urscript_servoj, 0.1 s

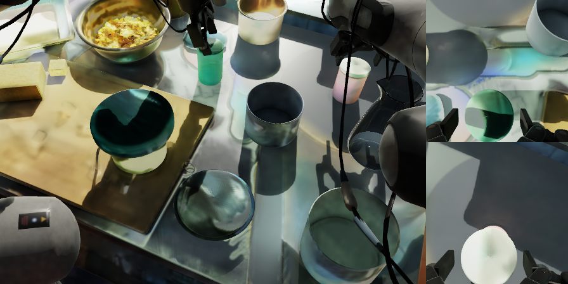R joints 24 58 -10 -58 12 127 -10, 791 -45 111, 19 8 -98, 39 -92 0, 89. L joints 36 44 -38 -92 10 130 77, 706 306 120, 6 -30 -95, -97 -23 1, 81. Camera -57 -21 811, 56 23 -80, 39 -92 1
servoj([0.4176, 1.0077, -0.1763, -1.0200, 0.2093, 2.2121, -0.1810]) # right
rq_move(1) # right
servoj([0.6266, 0.7646, -0.6585, -1.6030, 0.1737, 2.2719, 1.3414]) # left
rq_move(23) # left

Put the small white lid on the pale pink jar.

servoj([0.4249, 1.0080, -0.1854, -1.0211, 0.2100, 2.2127, -0.1452]) # right
rq_move(0) # right
servoj([0.6264, 0.7698, -0.6561, -1.6043, 0.1757, 2.2780, 1.3430]) # left
rq_move(25) # left
